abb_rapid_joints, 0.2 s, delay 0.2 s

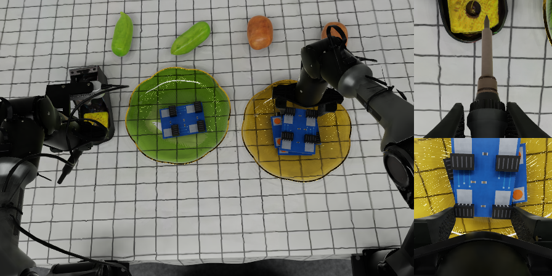R joints 21 114 -80 1 62 29, 351 -159 51, -1 0 -100, 14 99 -1, 76. L joints 6 76 -57 -3 64 4, 263 307 143, 17 0 -99, 3 -100 0, 26. Camera -1 26 861, 34 4 -94, -3 -100 -5
T_ROB_R: MoveAbsJ [20.7,114.2,-79.9,1.3,62.1,28.9], vmax, fine, tool0;
T_ROB_R: g_MoveTo 76.4;
T_ROB_L: MoveAbsJ [5.5,76.5,-56.7,-3.0,63.7,4.0], vmax, fine, tool0;
T_ROB_L: g_MoveTo 25.7;

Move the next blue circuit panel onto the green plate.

T_ROB_R: MoveAbsJ [23.6,113.9,-85.4,2.7,66.8,38.4], vmax, fine, tool0;
T_ROB_R: g_MoveTo 59.6;
T_ROB_L: g_MoveTo 0.0;
